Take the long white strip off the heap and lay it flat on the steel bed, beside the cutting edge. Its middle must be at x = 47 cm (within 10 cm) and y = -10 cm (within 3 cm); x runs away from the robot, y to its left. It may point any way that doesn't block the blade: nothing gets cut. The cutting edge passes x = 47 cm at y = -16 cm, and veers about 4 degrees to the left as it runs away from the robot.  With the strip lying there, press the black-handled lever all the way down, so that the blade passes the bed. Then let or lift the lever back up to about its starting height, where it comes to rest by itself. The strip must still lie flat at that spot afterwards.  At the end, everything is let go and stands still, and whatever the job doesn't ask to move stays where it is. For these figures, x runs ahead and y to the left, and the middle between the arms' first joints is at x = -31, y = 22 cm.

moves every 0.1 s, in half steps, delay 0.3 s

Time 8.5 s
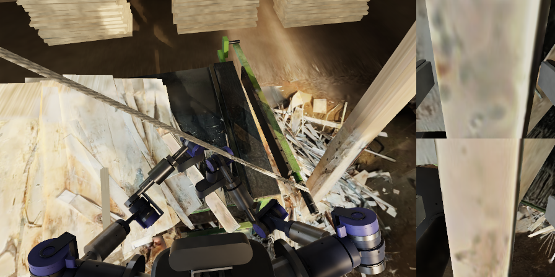C555 R497797372500600500584500555090e550767324 L472804409501600500583499556073e418749345

R500506498
hold
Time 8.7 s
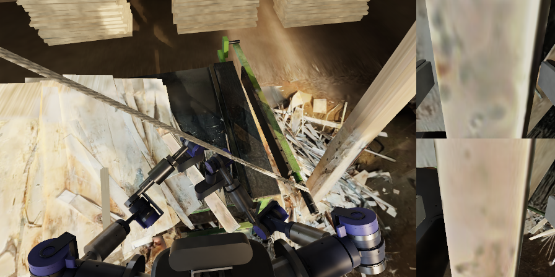C555 R496800372500600500583500556090e551767323 L472804409501600500583499556073e418749345

hold
hold
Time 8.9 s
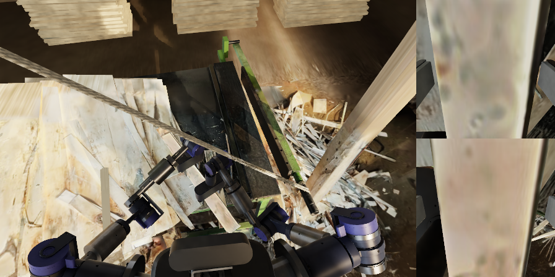C555 R496804372500600500583500556090e551769322 L472804409501600500583499556073e418749345

R500500500500500500460
R500500500500500500460
R500500500500500500460
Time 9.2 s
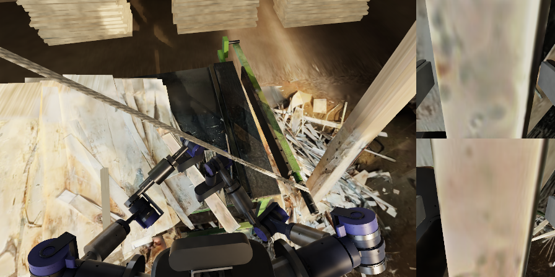C555 R495804372500600500583500556090e551769322 L472804409501600500583499556073e418749345

R500500500500500500460
R500500500500500500460
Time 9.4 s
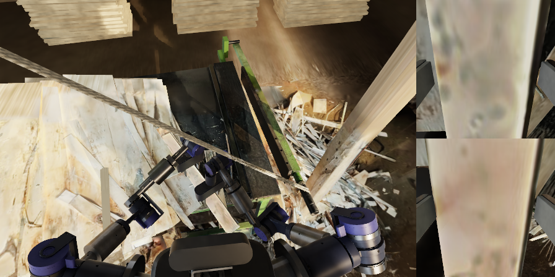C555 R496804372500600500583500556073e551769322 L471804409500600500584500555073e418749345

hold
hold
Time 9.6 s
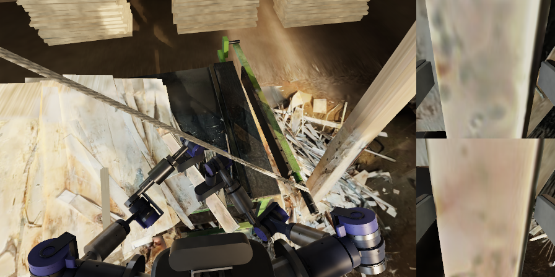C555 R496804372500600500583500556073e551769322 L471804409500600500584500555073e418749345

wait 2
L500500500502500500518
L500500500502500500518
L500500500500502500513
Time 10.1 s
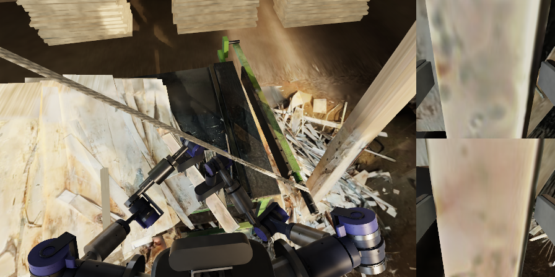C555 R496804372500600500583500556073e552769322 L471804409500600500583500555073e418749345

hold
hold
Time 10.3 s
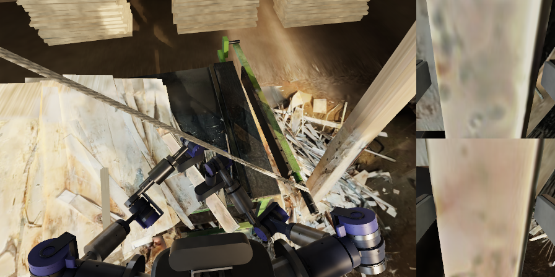C555 R496804372500600500583500556073e552769322 L471804409500600500583500556084e418749345

hold
hold
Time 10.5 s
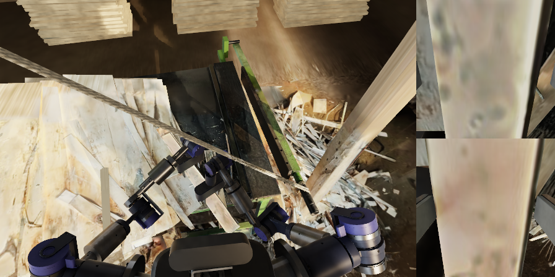C555 R496804372500600500583500556073e552769322 L471804409500600500583500556091e418749345

hold
hold
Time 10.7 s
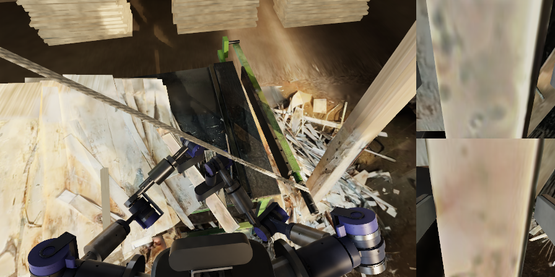C555 R496804372500600500583500556073e552769322 L471804409500600500583500556091e418749345

hold
L486486503e491498505
L447448507498498500500e468496515
L399408509e441494525
L365380506e421492529
L352376496e417490526
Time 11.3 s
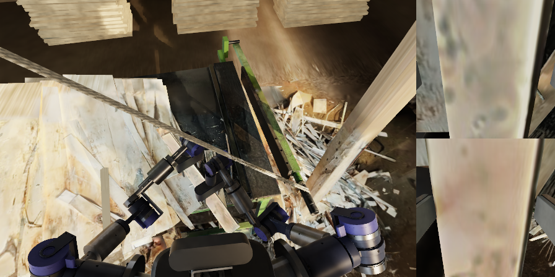C555 R496804372500600500583500556073e552769322 L469801409500600500583500556091e416749346

L366394490502502500500e428490521
L413432490e453494512
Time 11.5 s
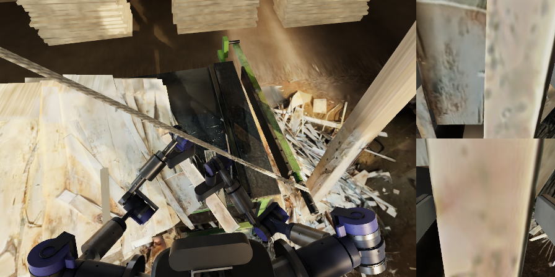C555 R496804372500600500583500556073e552769322 L457790410500600499583500556091e409749349

L466474495e480496504
L492496499
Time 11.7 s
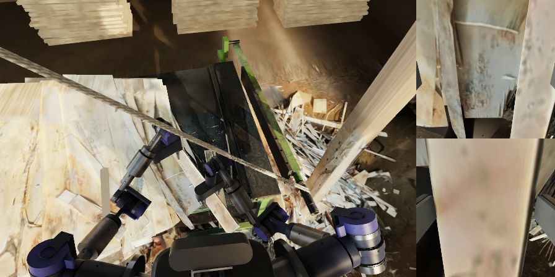C555 R496804372500600500583500556073e552769322 L441777409500600499583500556091e401748351

hold
hold
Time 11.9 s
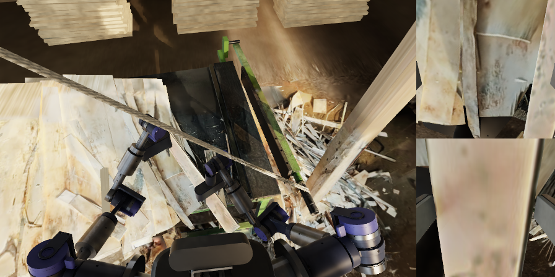C555 R496804372500600500583500556073e552769322 L433771409500600500583500556091e396747352

hold
R505498513500502500490e500498502
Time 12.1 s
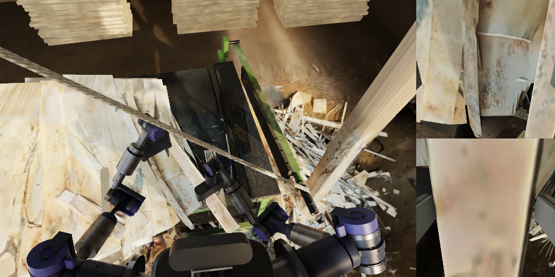C555 R496804372500600500583500556073e551769322 L433771408500600500583500556091e396747353

R520496544502508502490e499496510
R542496584506516503490e500492518
R568496615508524501490e500488526
R594498633506530501490e499482532
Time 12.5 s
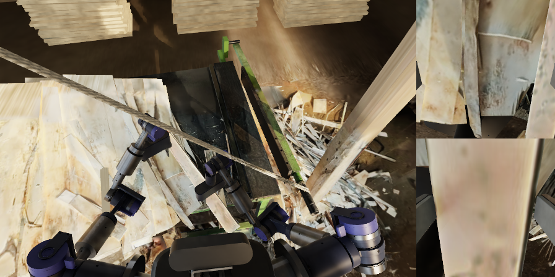C555 R497804373500600500583500556073e551768322 L433771408500600500583500556091e396747353

R620504638506532499490e500480538
R641512628504532496490e504480541
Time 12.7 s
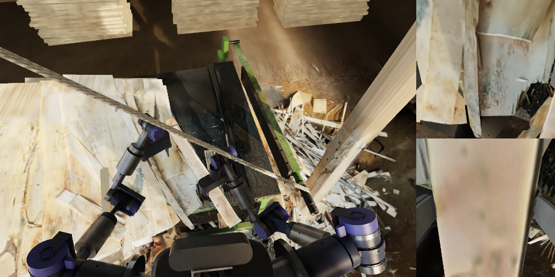C555 R502803384499600503587499550073e551767324 L433771408500600500583500556091e396747353

R654518611501530494490e506478543
R654522589497526492490e506478543
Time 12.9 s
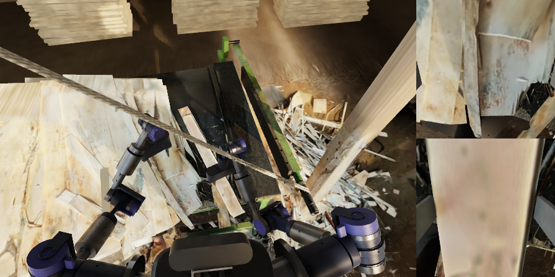C555 R513803398500600505592498540073e551765328 L433771408500600500583500556091e396747353

R645526564495522493490e507480537
R623528540495520493490e507484529
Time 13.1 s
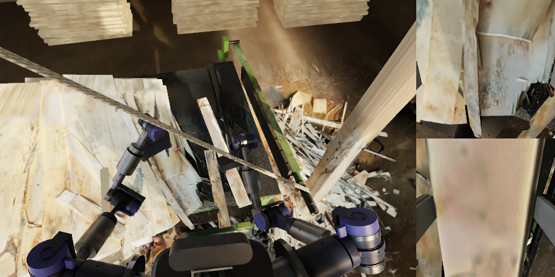C555 R529805411502600506596496529073e552763332 L433771408500600500583500556091e396747353

R592524523496514496490e506490521
R555514511498506498490e503494512
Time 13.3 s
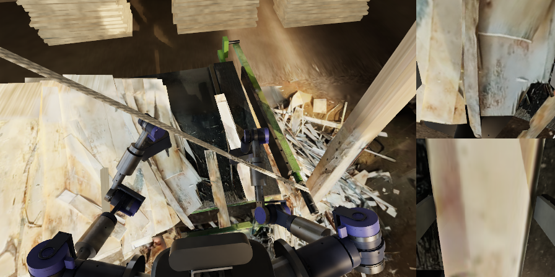C555 R541807418505600505597494522073e552761336 L433771408500600500583500556091e396747353

R522506504e501496506
R504500500
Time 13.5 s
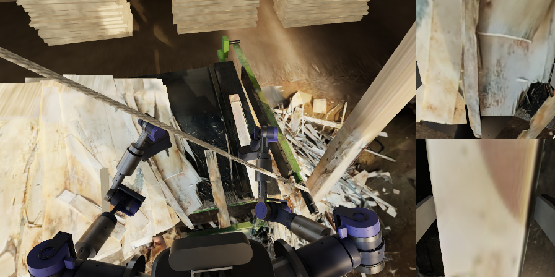C555 R557811423508600502599492514073e553759339 L433771408500600500583500556091e396747353

hold
hold
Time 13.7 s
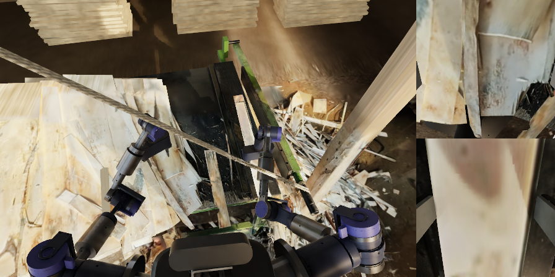C555 R561812424508600501599491513073e554759340 L433771408500600500583500556091e396747353

hold
R502514500e502502500
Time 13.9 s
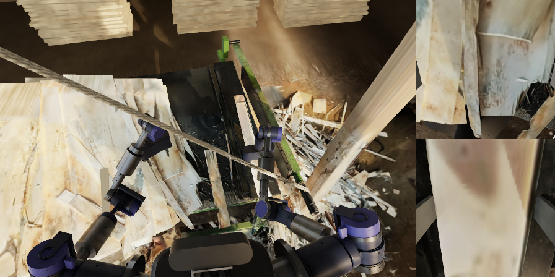C555 R561812424508600501599491512073e554759340 L433771408500600500583500556091e396747353

R502538500e507508495
R502540500e509510495
R502522498e504504498
R502504500
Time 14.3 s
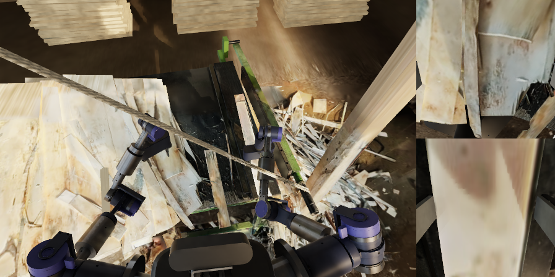C555 R562812425509600502599491512073e554759340 L433771408500600500583500556091e396747353

hold
hold
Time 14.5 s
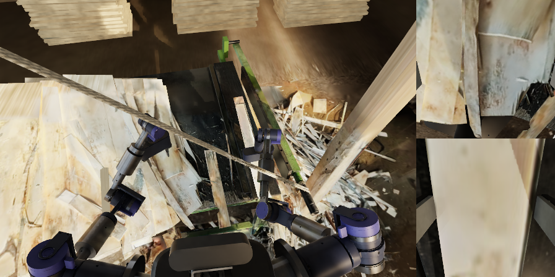C555 R562817424509600502599491513073e554760339 L433771408500600500583500556091e396747353

hold
R500500500500502500517
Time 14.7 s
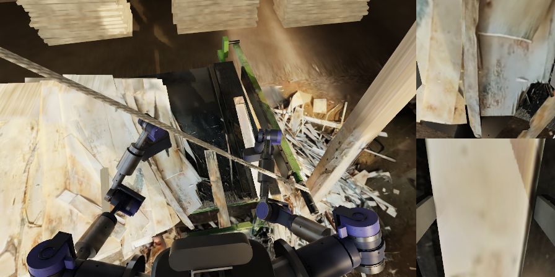C555 R562818424509600502599491513073e555761339 L433771408500600500583500556091e396747353

R500500500500500500517
R500500500500500500512
hold
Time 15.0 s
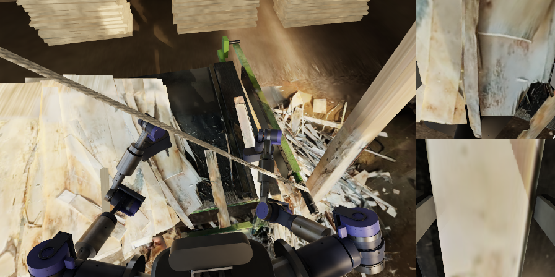C555 R562818424509600502599491513075e555761339 L433771408500600500583500556091e396747353

hold
hold
